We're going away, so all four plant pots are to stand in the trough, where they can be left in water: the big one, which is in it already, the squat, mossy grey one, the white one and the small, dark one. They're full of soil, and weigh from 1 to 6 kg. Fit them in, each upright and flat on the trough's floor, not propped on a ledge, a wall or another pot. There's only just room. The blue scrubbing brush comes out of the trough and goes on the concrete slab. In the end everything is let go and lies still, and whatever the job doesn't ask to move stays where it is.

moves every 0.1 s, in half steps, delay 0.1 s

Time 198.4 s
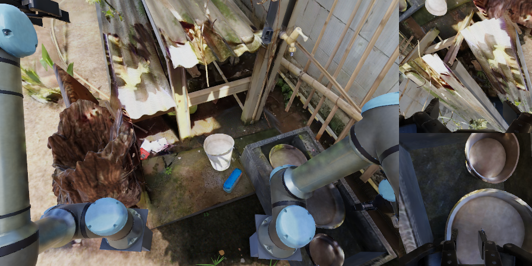C556 R665749320474596512404475488030 L407578392533568565405524522088

R470506613484512501500
R462508617484514501500
R453508622484514501500
R445508622486516499500
R433508624485514497500
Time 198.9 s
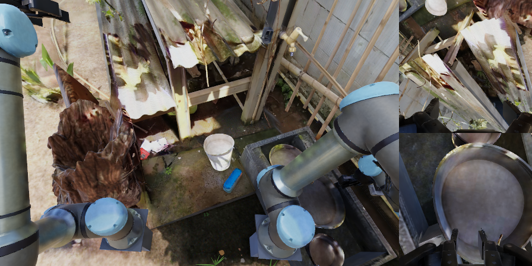C556 R656751347474597503403474502030 L407578392533568565405524522088

R424508621485516497500
R414508621485516497500
R407508616487518494500
R396510612487516494500
R387510606488516492500
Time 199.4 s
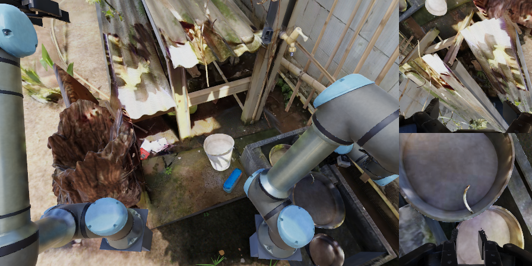C556 R637753374478597496404479518030 L407578392533568565405524522088

R380510601488516492500
R374508592490516492500
R371508582490516492500
R365508573490516492500
R364510565492516491500
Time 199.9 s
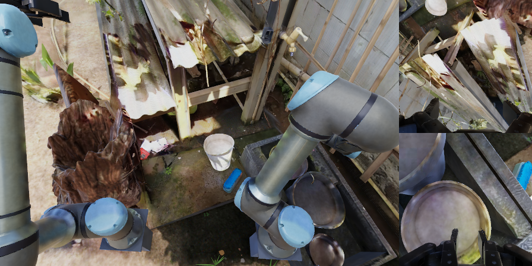C556 R608755395483598490406487531030 L407578392533568565405524522088

R362510556494516491500
R364510545494516491500
R364508537494514491500
R369508528497514492500
R373508519499512492500
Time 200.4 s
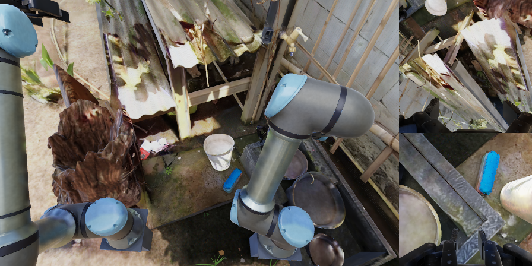C556 R577757405488598488410494543030 L407578392533568565405524522088

R382508513499512492500
R390506508499510494500
R399506502499510494500
R408506498499510496500
R420506498499508496500
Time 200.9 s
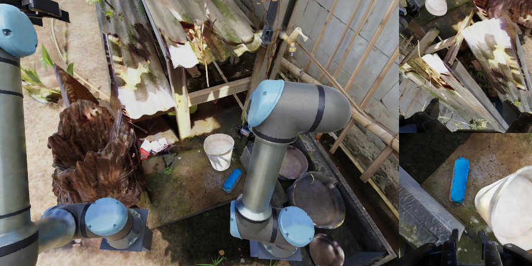C556 R552758407492599488414499550030 L407578392533568565405524522088

R434504496499506496500
R446502496499504496500
R463502497
R477502498
R491502497
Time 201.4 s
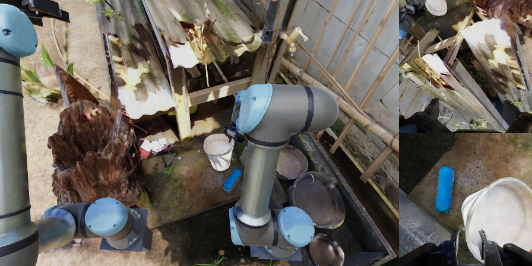C556 R541759406493599487415501553030 L407578392533568565405524522088

hold
hold
hold
hold
R498512498500502500514
R497524496500502500514
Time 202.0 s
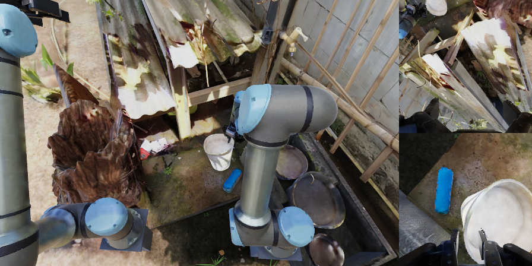C556 R541759406493599488415501553032 L407578392533568565405524522088

R497532494500502500512
R497530494
R497528494
R495526495
R495522497
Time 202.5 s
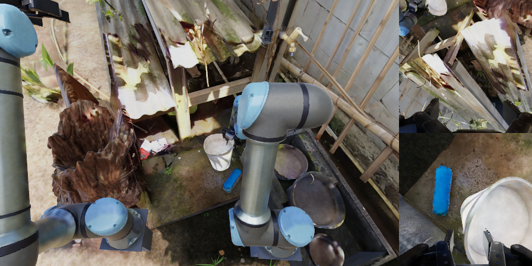C556 R541766405493599488416501554044 L407578392533568565405524522088

R495518497
R498518498
R497518496
R498516498
R497514496
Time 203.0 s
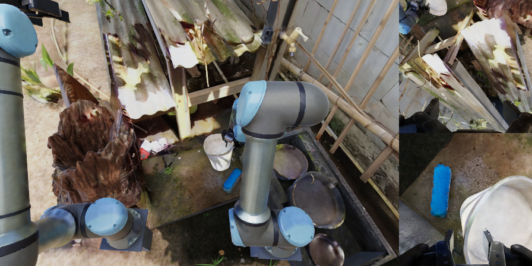C556 R540770404493599488416501554044 L407578392533568565405524522088

R498512498
R498512498
R498510498
R498508498
R498508498
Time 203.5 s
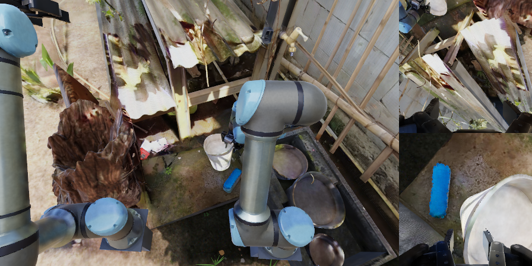C556 R540772404493599488416501554044 L407578392533568565405524522088

R498508498
R498508498
R498506498
R498506498
R498506498500498502500
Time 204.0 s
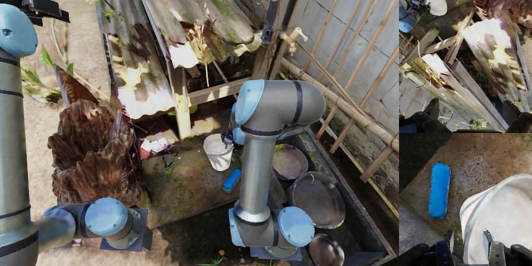C556 R540774404493599488416501554044 L407578392533568565405524522088

R498506498
R498506498
R500506500
R500506500
R500506500
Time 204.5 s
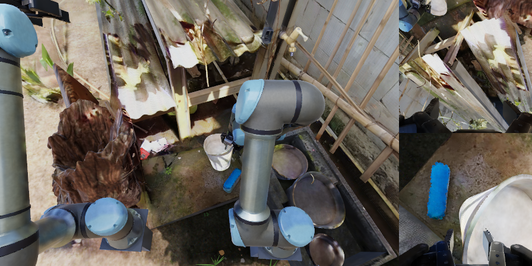C556 R540775404493599488415500553044 L407578392533568565405524522088

R500506500
R500506500
hold
hold
hold
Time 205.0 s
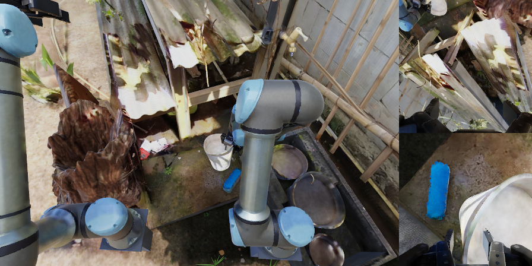C556 R540776403493599488415500553044 L407578392533568565405524522088

hold
R500500500500500500470
R500500500500500500470
R500500500500500500472
R500500500500500500488
hold
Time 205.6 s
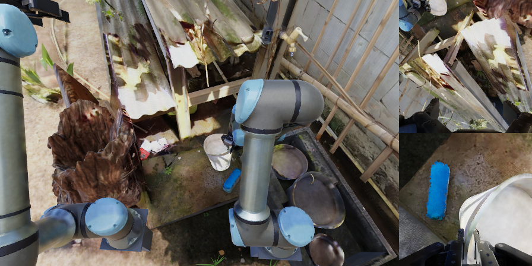C556 R540776403493599488415500553014 L407578392533568565405524522088

hold
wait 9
R500498500500500500486
R500496500500500500486
R500494500500500500487
R500494500500500500488
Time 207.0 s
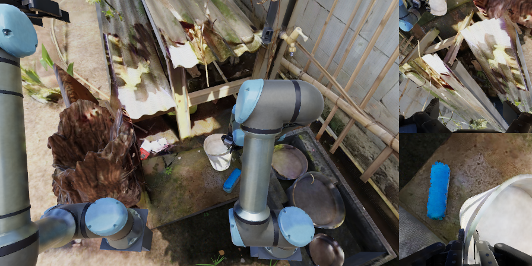C556 R540776403493599487415501553012 L407578392533568565405524522088

R500492502502500500488
R499490504
R499488506
R499488508
R499488506
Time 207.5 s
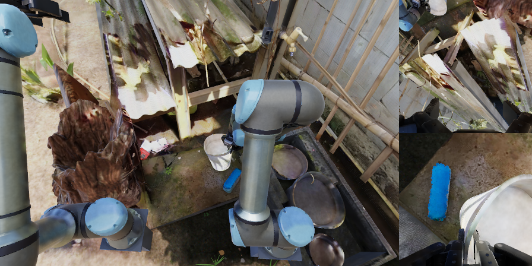C556 R540775403493599487415501553012 L407578392533568565405524522088

R499486506504500499490
R499486506
R499486506506500497490
R499484506
R499482506506500497490
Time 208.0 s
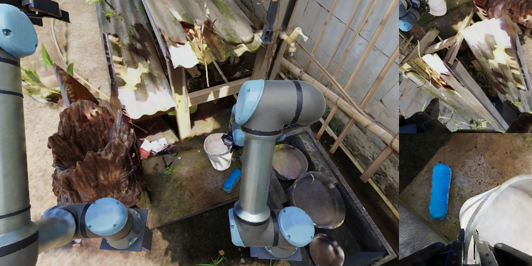C556 R540774403494599488415501553012 L407578392533568565405524522088

R499478506506500497490
R499478506508500497490
R497472507508500497490
R497468507
R497462507
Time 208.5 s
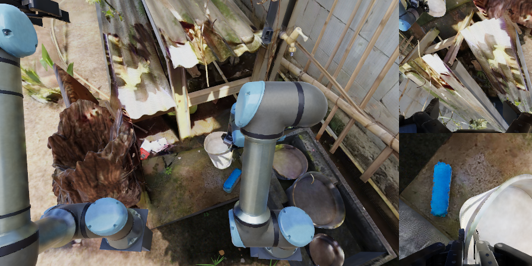C556 R540769403497600492416501553012 L407578392533568565405524522088

R499462506
R499462506
R499462506
R499460506
R499460508
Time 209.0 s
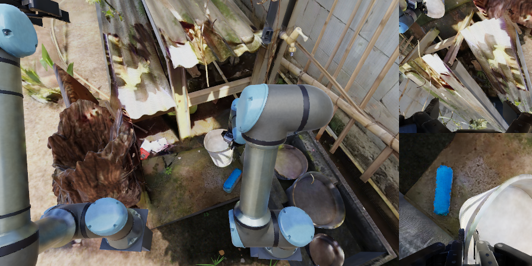C556 R540762402497600492416501553012 L407578392533568565405524522088

R499460508
R499460508
R499460506
R499460508
R499460506
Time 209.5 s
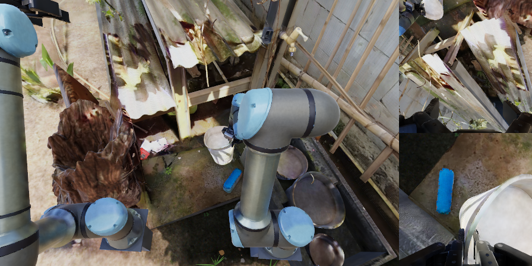C556 R540756403497600492416501553012 L407578392533568565405524522088

R501460506
R501460506
R501460508
R503460508
R505460505
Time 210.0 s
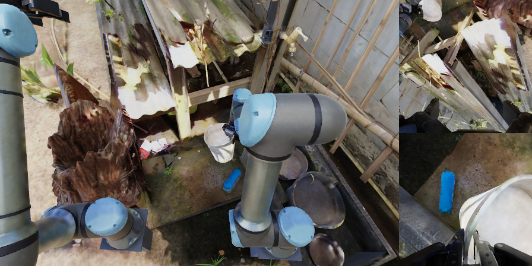C556 R540748403497600492415501553012 L407578392533568565405524522088

R505460505
R505460505
R507460505
R509462504
R509462504502502502490
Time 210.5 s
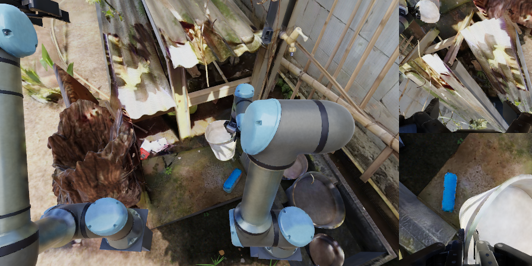C556 R542741402497600492415501553012 L407578392533568565405524522088

R509462504
R509460503
R511460504504502499490
R513462502
R513464502502504500490
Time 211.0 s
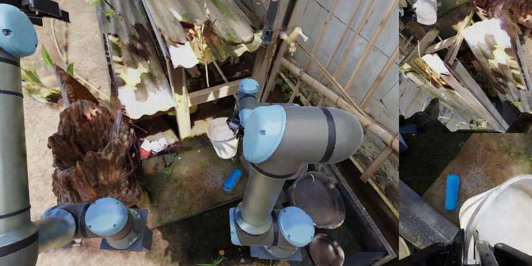C556 R544733402496600493416501555012 L407578392533568565405524522088

R514466499
R514464501502504500490
R516464501
R518464501502504500490
R513476502
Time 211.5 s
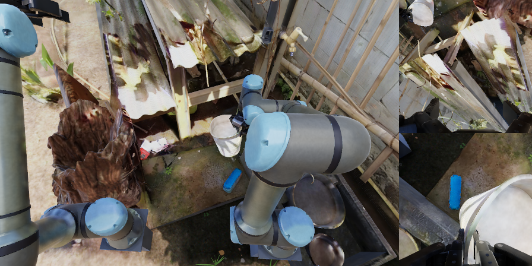C556 R547727400496600492418501557012 L407578392533568565405524522088

R505484505
R499492504
R499492504
R499494504
R499494504
R499494504
R499494504
R503490504
R507486503502502500490
R510482500
R514480499502504500490
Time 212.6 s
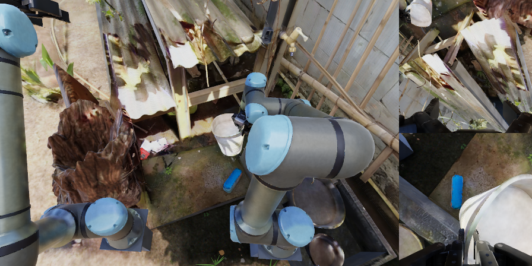C556 R549725400496600492418501558012 L407578392533568565405524522088

R518478499
R520476496502506500490
R523476494
R525476493502508500490
R527478493502506500490
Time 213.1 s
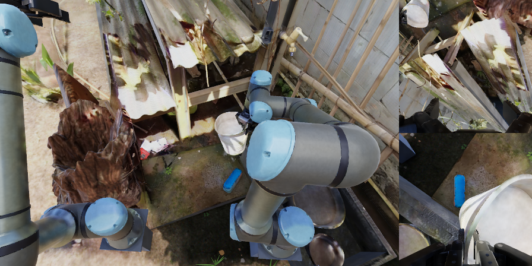C556 R553721399496600493421501561012 L407578392533568565405524522088

R527478491502508500490
R527480491500508500490
R529482491500508500490
R529484491500508500490
R529482491502508500490
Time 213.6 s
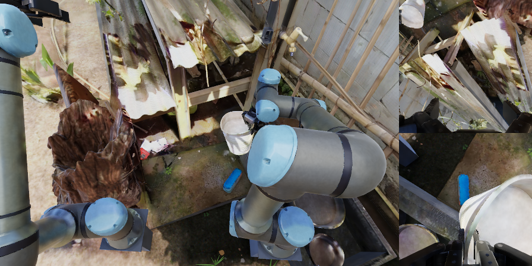C556 R560717396495600493425501566012 L407578392533568565405524522088

R527484491502508500490
R529486491502508500490
R531490490500510500490
R530492488500510500490
R531492490500510500490
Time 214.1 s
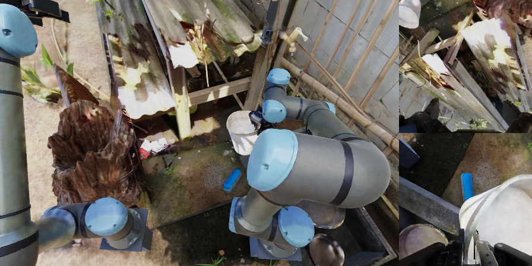C556 R566715394495600493429501571012 L407578392533568565405524522088

R531490490502510500490
R531490490502510500490
R530490488502510500490
R530490488502510500490
R521492494500508500490
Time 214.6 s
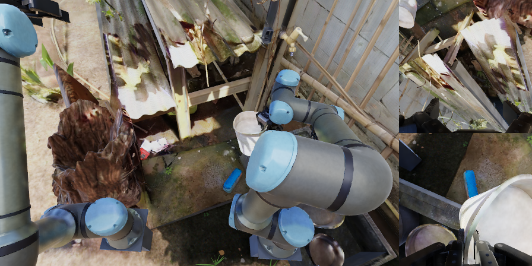C556 R573714391495600494435501576012 L407578392533568565405524522088

R521494494500508500490
R523496494500510500490
R533496490502512500490
R530496488502512500490
R530494488502512500490
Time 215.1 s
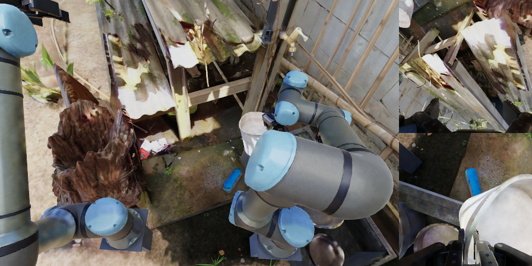C556 R578714389494600494441501581012 L407578392533568565405524522088

R531494490502514500490
R531494490502514500490
R525496491500510500490
R525494491500510500490
R527494491500512500490
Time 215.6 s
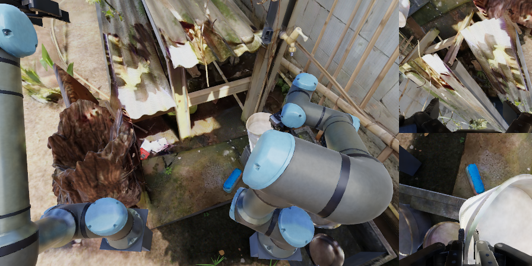C556 R584713386493600494448501586012 L407578392533568565405524522088

R535494490502514500490
R532496488502514500490
R530496488502514500490
R531494490502514500490
R527494493502512500490
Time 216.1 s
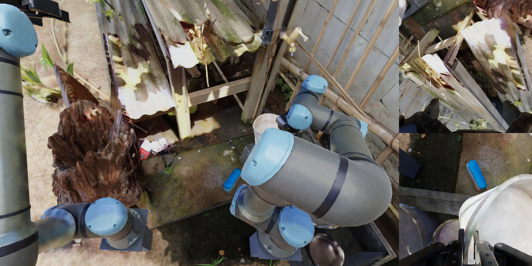C556 R591713383493600496457501590012 L407578392533568565405524522088

R527494491502514500490
R526496489500514500490
R530496488500516500490
R530496488500516500490
R533494490502516500490
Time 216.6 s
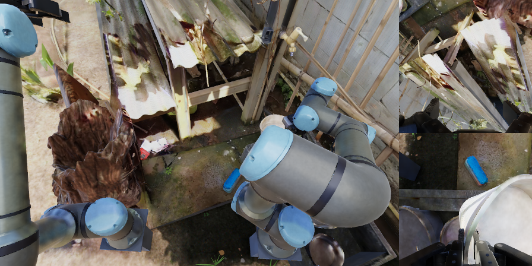C556 R597712381493600496467501595012 L407578392533568565405524522088

R532494488502516500490
R521496494502510500490
R519496492500510500490
R521496490500512500490
R530494486500516500490
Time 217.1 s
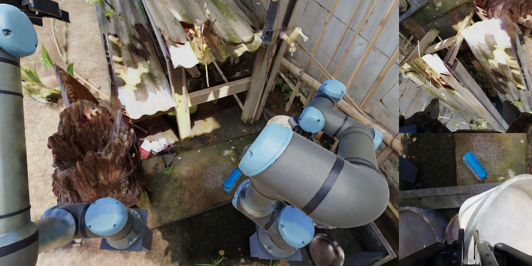C556 R603712378492600497478501598013 L407578392533568565405524522088

R532494488502516498490
R530496486502516500490
R526496489502514500490
R528494489502516500490
R526494487500516500490
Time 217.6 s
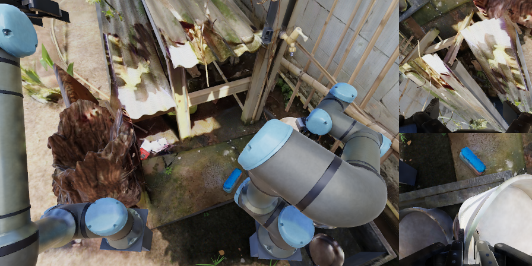C556 R609712375492600498490501599013 L407578392533568565405524522088

R530494484500518498490
R530496484500516498490
R532494484502518498490
R524494487502514500490
R522494488502514500490
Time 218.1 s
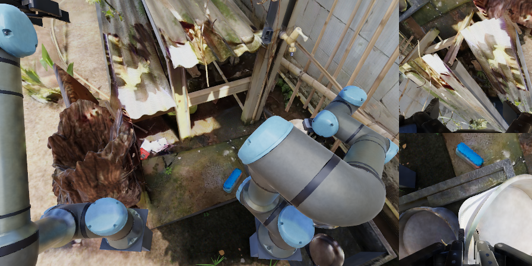C556 R616711371492600499503501600013 L407578392533568565405524522088

R522496488500514500490
R530494484500518498490
R529494482500518500490
R531494482502518500490
R522496488502514500490
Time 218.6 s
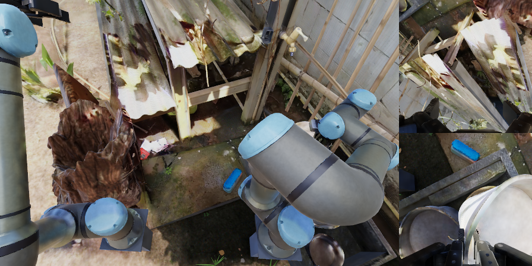C556 R621711367491600500516501599013 L407578392533568565405524522088

R521494490502514498490
R522494488500514498490
R529494481500518498490
R529496481500518500490
R529494481502518500490
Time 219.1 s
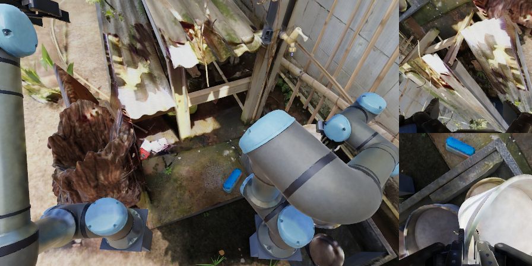C556 R626711363492600501528501596013 L407578392533568565405524522088

R518496489502512500490
R518494487502512498490
R520496486502514498490
R529494479502518498490
R529494479500518500490
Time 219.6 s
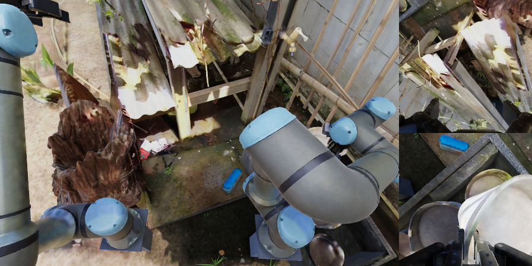C556 R630710360492600502537501593013 L407578392533568565405524522088

R527494479500518500490
R518494487500512500490
R520496486502512498490
R520494484502514498490
R526494477502520498490
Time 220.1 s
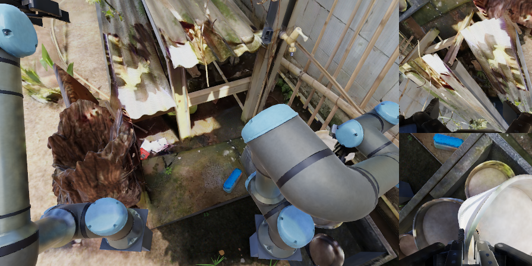C556 R635710355492600503549501587013 L407578392533568565405524522088

R525494479500518500490
R524496477500518500490
R518496485500512500490
R520494484502514498490
R519494482502514498490
